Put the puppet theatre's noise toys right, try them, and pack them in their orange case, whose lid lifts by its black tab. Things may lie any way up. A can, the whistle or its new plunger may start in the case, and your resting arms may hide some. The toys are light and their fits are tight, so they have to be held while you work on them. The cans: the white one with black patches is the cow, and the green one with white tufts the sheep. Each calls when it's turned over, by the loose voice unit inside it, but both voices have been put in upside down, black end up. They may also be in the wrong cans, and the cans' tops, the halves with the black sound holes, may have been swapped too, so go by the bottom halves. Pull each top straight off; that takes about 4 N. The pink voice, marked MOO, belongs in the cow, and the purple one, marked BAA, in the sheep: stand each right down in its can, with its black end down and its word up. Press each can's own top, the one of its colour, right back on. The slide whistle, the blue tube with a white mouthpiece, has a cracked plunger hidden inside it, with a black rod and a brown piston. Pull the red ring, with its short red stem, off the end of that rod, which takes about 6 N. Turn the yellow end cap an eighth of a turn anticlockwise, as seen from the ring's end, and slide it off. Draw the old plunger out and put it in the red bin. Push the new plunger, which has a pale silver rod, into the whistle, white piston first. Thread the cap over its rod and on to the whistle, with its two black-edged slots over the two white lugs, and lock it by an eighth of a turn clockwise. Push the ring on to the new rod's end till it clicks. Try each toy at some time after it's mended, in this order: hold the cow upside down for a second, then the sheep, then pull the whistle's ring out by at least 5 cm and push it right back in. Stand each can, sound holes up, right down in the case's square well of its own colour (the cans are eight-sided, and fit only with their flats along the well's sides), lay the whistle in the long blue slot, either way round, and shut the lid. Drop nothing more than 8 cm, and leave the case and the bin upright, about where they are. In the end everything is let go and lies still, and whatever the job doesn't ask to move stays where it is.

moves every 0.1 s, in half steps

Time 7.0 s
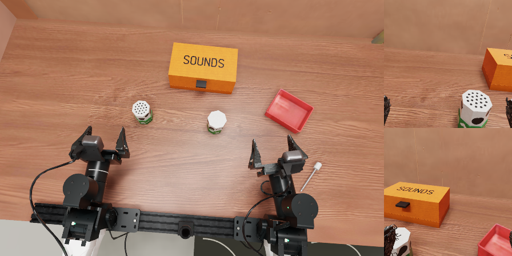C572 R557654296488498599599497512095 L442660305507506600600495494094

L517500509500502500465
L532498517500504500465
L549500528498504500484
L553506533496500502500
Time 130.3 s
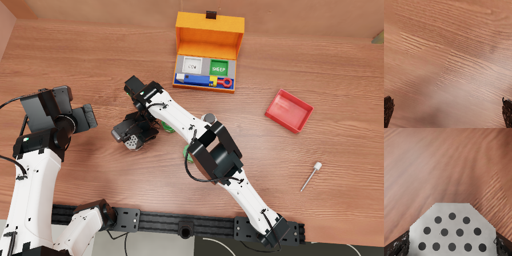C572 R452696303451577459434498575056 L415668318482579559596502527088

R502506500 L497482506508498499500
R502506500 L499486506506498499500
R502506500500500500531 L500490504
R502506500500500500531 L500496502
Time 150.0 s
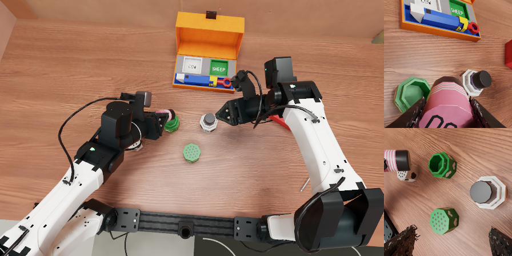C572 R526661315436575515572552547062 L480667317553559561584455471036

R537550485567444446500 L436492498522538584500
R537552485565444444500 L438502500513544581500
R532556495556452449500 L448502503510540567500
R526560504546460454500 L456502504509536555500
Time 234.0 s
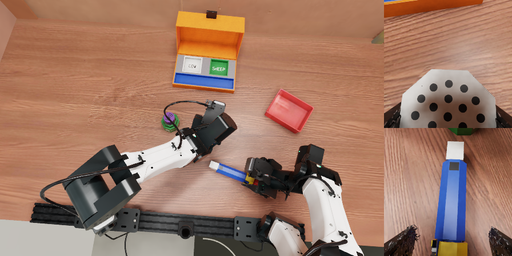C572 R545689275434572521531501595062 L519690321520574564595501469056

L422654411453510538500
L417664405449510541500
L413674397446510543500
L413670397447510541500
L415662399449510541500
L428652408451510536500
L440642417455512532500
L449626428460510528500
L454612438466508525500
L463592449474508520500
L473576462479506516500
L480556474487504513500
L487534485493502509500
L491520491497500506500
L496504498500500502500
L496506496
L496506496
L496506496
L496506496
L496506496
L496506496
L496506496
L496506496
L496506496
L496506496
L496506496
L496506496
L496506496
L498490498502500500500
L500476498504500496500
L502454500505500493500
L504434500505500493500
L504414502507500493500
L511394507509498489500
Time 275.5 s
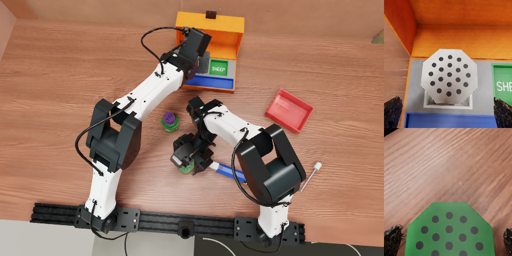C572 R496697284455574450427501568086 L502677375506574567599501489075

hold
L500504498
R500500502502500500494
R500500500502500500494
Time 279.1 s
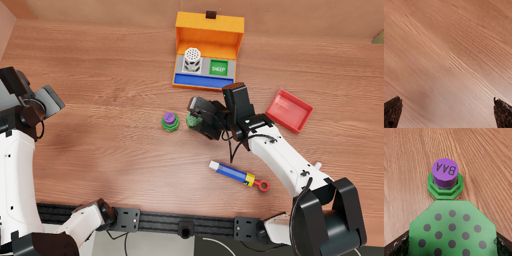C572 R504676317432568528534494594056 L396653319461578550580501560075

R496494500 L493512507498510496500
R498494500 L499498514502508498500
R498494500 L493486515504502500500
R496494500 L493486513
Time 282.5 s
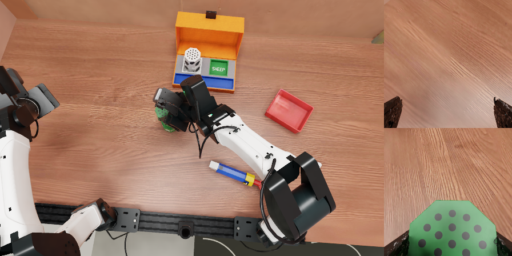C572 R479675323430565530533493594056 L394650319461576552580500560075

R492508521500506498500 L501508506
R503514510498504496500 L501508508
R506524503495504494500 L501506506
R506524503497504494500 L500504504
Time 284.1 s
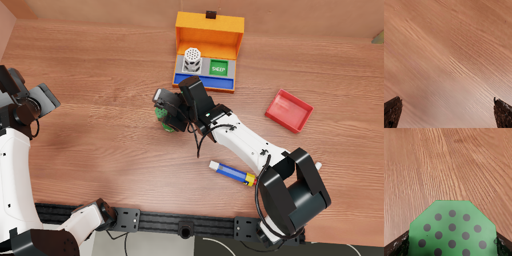C572 R479677324432567529534494594056 L394651320462577551581500559075

R504510502
R504510502
R504510502
R504510502
R504508502
R504506502
R504504502
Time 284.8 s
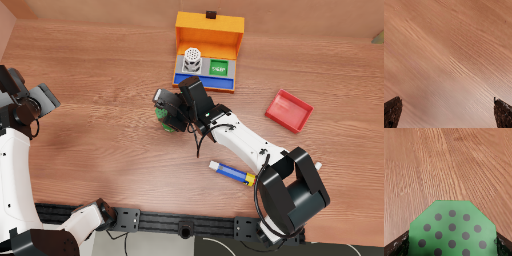C572 R479678324432567529535494594056 L394651320462577551581500559075

R504504500
R502502500
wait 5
R502518498498500496500
R504536498493500495500
R504550496491500493500
R506560495487500491500
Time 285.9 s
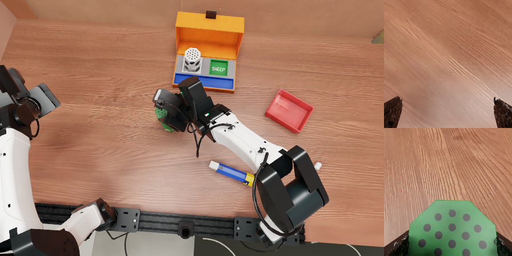C572 R479679324432567529535495594056 L394651320462577551581500559075

R507568493485500489500
R511576491485502487500
R519590482480502482500
R526602476476504478500
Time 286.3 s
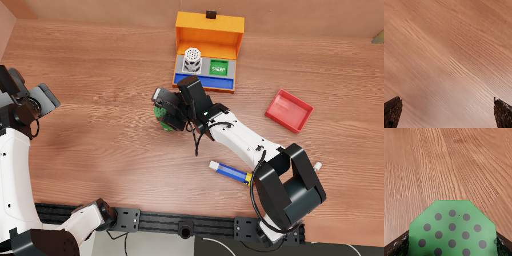C572 R478679325431566528534496594056 L394651320462577551581500559075

R536618471473506472500
R545636466471506468500
R555654459467508463500
R562668452464508459500
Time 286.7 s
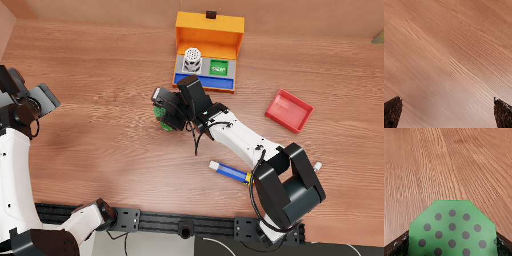C572 R478679325431567528534496594057 L394651320462577551581500559075

R569680444462510455500
R577692439460510451500
R588708430455512446500
R598724423451512440500
R605738414448514436500
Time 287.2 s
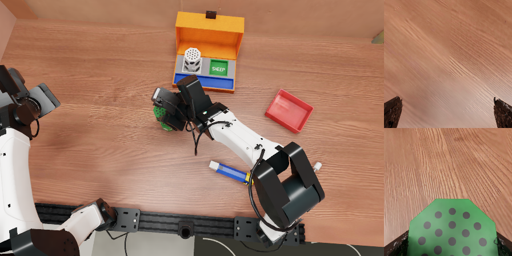C572 R478680325431567528535497594057 L394651320462577551581500559075

R612746408446514433500
R614742410448514432500
R614740410450512434500
R611738412450512436500
R607736414452512438500
R595718421457510442500
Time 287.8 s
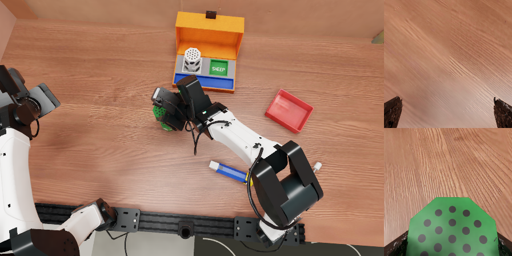C572 R477680325431567527536499593057 L394651320462577551581500559075

R586700432461508447500
R573676443466506455500
R560650455473504462500
R547626464479502468500
R536602473484502475500
R528584477488500479500
R523574484488500483500
R524580482488500481500
R526582480488500481500
R526582480486500481500
R526582480486500481500
R526582480486500481500
R524582480486500481500
R524582478486500481500
R524582478486500481500
R526582480486500481500
R526582480486500481500
R524582480486500481500
R524582478486500481500
R526582480486500481500
R500500500500500500500
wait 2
R502504500
R508498497504500496500
R514492495506500495500
R517486492507502493500
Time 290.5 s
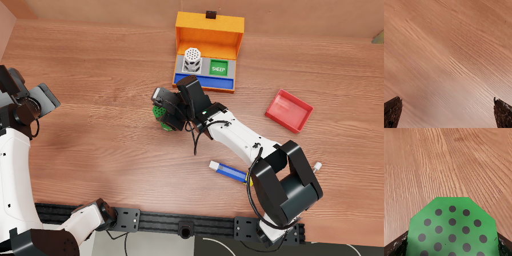C572 R477680325431567527536499593056 L394651320462577552581500559075

R521478490509500493500
R545478482509500493500
R564474476510498497500
R588462468510496501500
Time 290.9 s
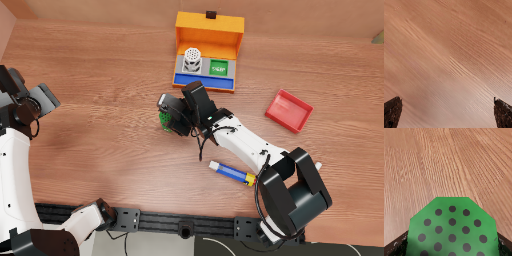C572 R485682321435570528537497593056 L394651320462577552581500559075

R606456471510498503500
R598460469508496503500
R580464469508492505500
R542470480508490505500
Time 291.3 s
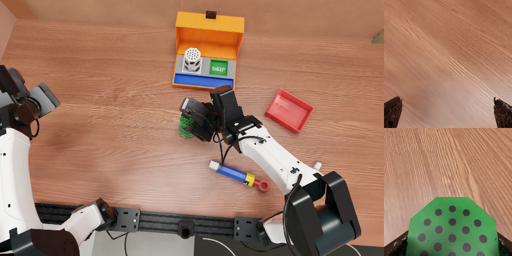C572 R501679317436571530539496592056 L394651320462577552581500559075

R517474488507490505500
R501476494507492505500
R502476496507494505500
R502474498507494505500
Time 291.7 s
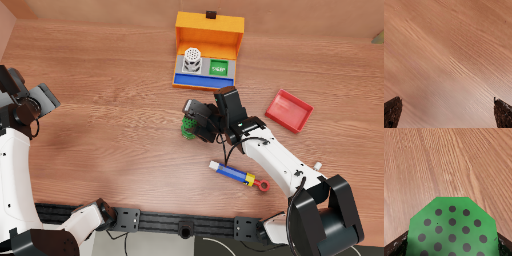C572 R502679316436571529537495593056 L394651320462577552581500559075

R502476496507494505500
R502476498507496505500
R502476498505496506500
R502476498505496506500
R502476498505496506500
R502474498507496505500
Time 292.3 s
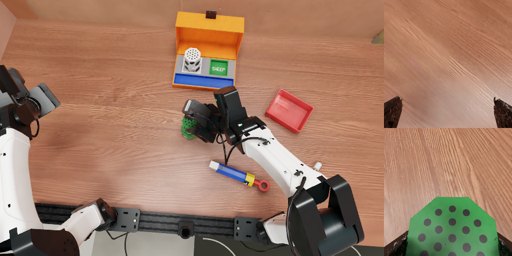C572 R502679316436571529536495593056 L394651320462577552581500559075

R502474498507496505500
R500478500505496506500
R502482500505498506500
R502484500504498504500
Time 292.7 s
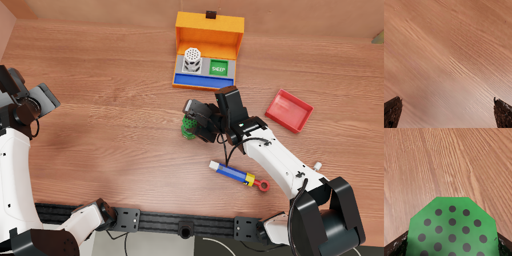C572 R502678316435570529536495593056 L394651320462577552581500559075

R500484500504498504500
R500482500504498504500
R500482500504498504500
R500482500504498504500
R500482500504498504500
R500484500504498504500
R500486500
R500490500
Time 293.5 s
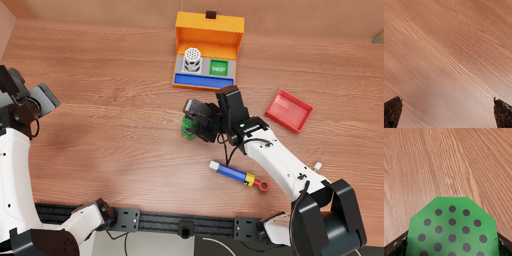C572 R502677315434569529536494593057 L394651320462577552581500559075

R500494500
R500494500
R502494500
R502494500
R500494500
R500494500
R500494500
R500494500
R500494500
R500494500
hold
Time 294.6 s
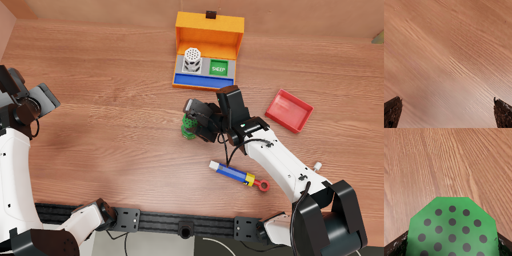C572 R502676315434569530535494593057 L394651320462577552581500559075

hold
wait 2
R500462504504500502500
R501424508506500503500
R514384495510500505500
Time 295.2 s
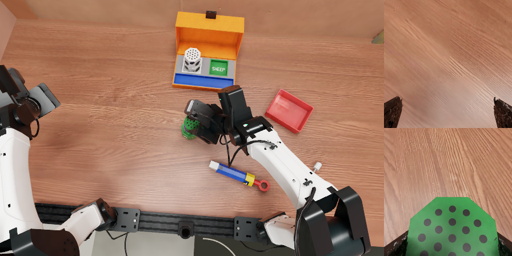C572 R504673313435571527536497593056 L394651320462577552581500559075

R527358484515500507500
R539358464514498505500
R541364460512498505500
R533390469512496503500
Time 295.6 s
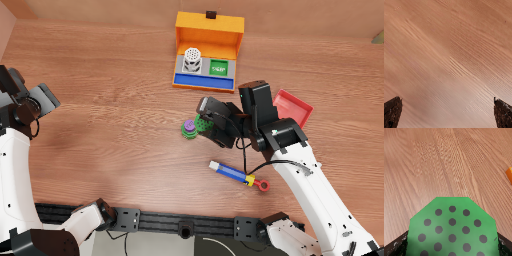C572 R511655306435570529537496593056 L394651320462577552581500559075

R524412478512496503500
R509446493510496503500
R500468504508498503500
R496492504502498502500
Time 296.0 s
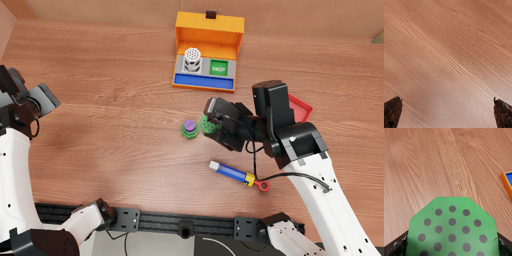C572 R514645302433568530536493593056 L394651320462577552581500559075

R498508502498498498500
R498508502
R498508502
R498508502
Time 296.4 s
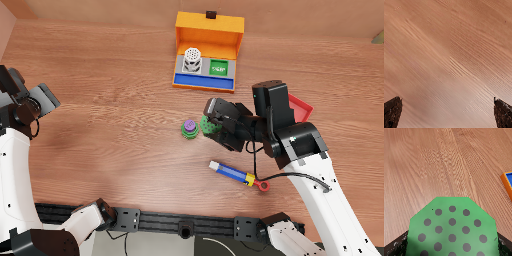C572 R514646302433568530535493593057 L394651320462577552581500559075

R498506502
R498508502
R498506502
R498506504
R498506504
R498506504
R498506504
R498506504
R498506504
R498506504
R498504502
hold
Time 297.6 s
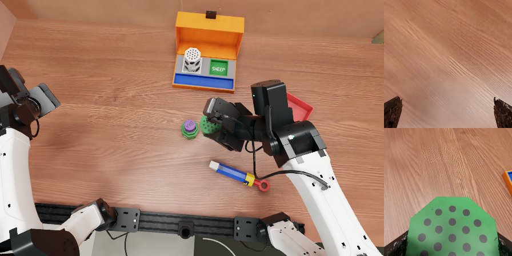C572 R514646302434569529535494594057 L394651320462577552581500559075

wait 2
R508514503503506506500
R519530506505510510500
R540564498503516516500
R551584489504518520500
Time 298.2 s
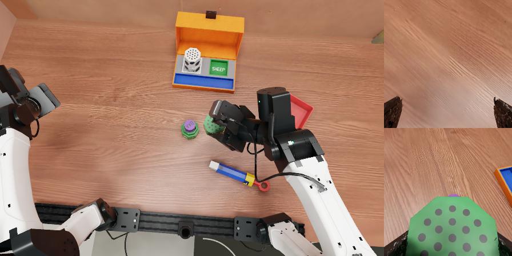C572 R518654304433564537541491591057 L394651320462577552581500559075

R559598481504518522500
R556602477506516522500
R543592482504512520500
R527582486500508518500
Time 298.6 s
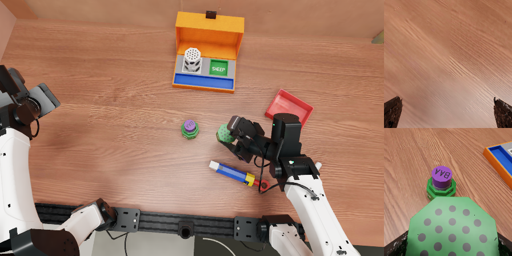C572 R528670303432555548551489585057 L394651320462577552581500559075

R498550502497504512500
R479530514493500507500
R479512512492500505500
R484504505494500503500
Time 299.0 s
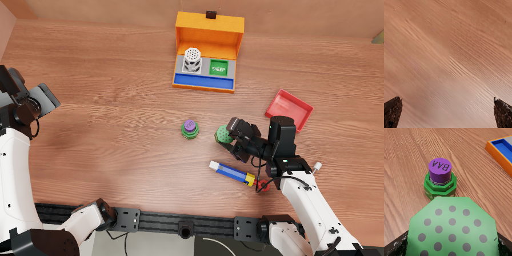C572 R527676305430554547551493585056 L394651320462577552581500559075

R493494507
R495492507
R495492507
R495492507
R495492507
R495492507
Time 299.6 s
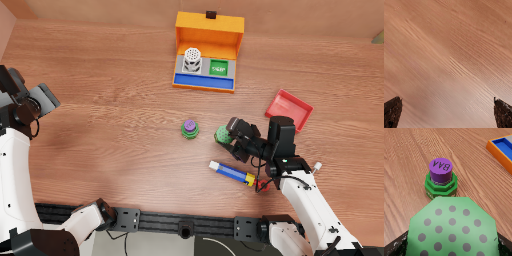C572 R527676305430554546552494585056 L394651320462577552581500559075

R495492507
R497492506
R499494506
R501492506
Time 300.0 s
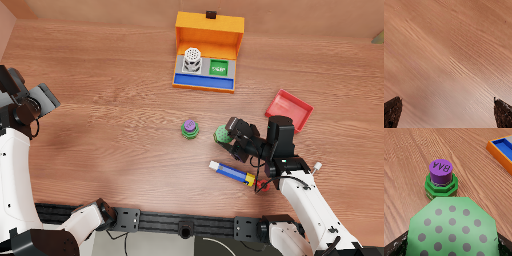C572 R527676305430554546552494585056 L394651320462577552581500559075

R501492506
R499492506
R499492506
R499492506
R501492506
R501492506
R500494504
R500496502
R500496502
R500496502
R500496502
R500496502
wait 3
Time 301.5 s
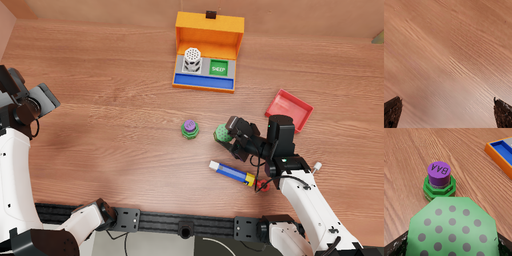C572 R527675305430554547552494585056 L394651320462577552581500559075

hold
R477498510
R454496520
R434496528
R430502530494508501500
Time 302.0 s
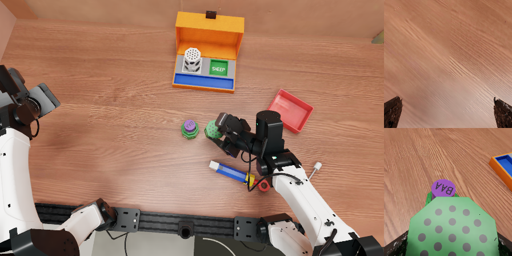C572 R519674308428552546549491587056 L394651320462577552581500559075

R429504534494510501500
R431506536492512499500
R443512535492512499500
R453518534494512499500
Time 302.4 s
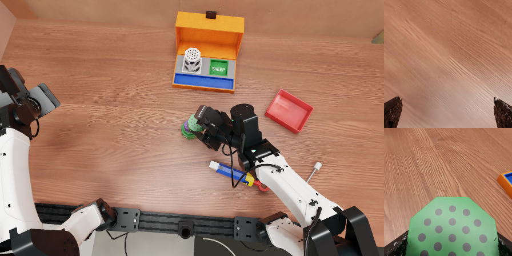C572 R504673313428552546549491587057 L394651320462577552581500559075

R465524531496512498500
R472530527496510498500
R485522517496508498500
R497516510496506498500
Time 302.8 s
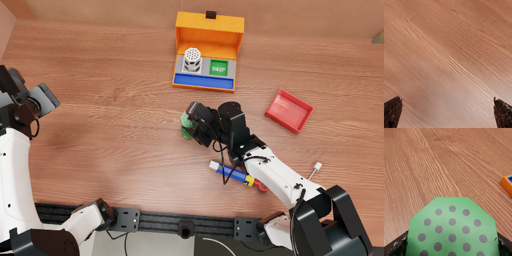C572 R500676317429553547551492585056 L394651320462577552581500559075

R501506506
R500506504
R500506504
R500506502
R500506502
R500506502
R500506502
R500506502
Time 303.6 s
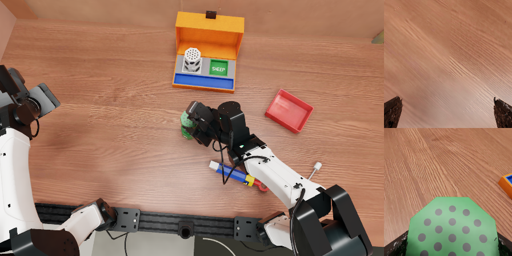C572 R500676317430553548553493585057 L394651320462577552581500559075

R500506502
R500504502
hold
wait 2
R500518500496500498500
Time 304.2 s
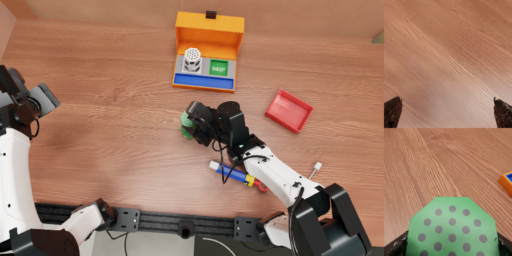C572 R500677317430553548553493585057 L394651320462577552581500559075

R502536498492500495500
R501550494487500493500
R503552494485500493500
R503544494488500495500
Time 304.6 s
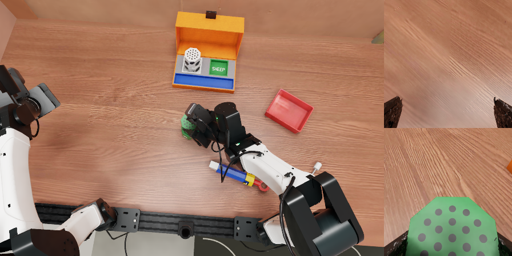C572 R500684317432559544553497585057 L394651320462577552581500559075

R503536494490500495500
R512546479485500493500
R521562464481502490500
R528572457477504486500
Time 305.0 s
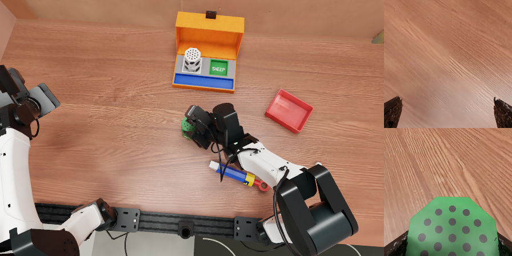C572 R500688317433561542553499585057 L394651320462577552581500559075

R536586449472506482500
R545602440468506479500
R552618429461508473500
R559628420459508469500
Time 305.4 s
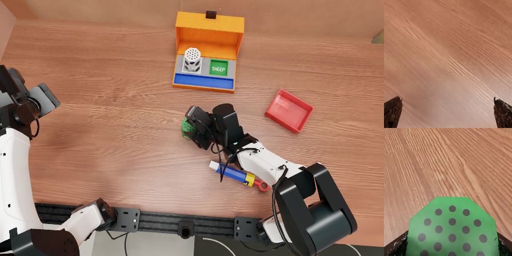C572 R500689316434562542553500585057 L394651320462577552581500559075

R566642412455510466500
R576654401450512462500
R581660394446512459500
R581658394448512460500
R581656396448512460500
R574648409452512462500
R567638422457512464500
R558622433461512469500
R549606443467510473500
R540588454474508478500
R529566465481506486500
R520546476487504489500
R511528487492502495500
R505516492496500498500
R500500496500498502500
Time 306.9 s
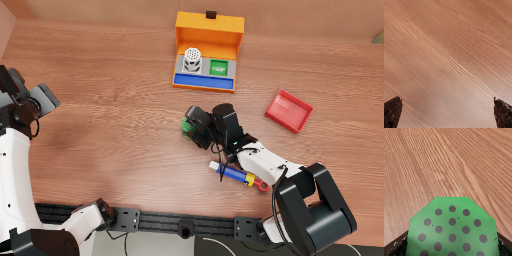C572 R500689316434562542553500585057 L394651320462577552581500559075

R500502498
R502502496
R502504496
R502504496
R502504496
R502504496
R502504496
R502504496
R502504496
R501504494
R501504494
R501504494
R499504494
R500488496502498502500
R498472498506498503500
R498454498508498505500
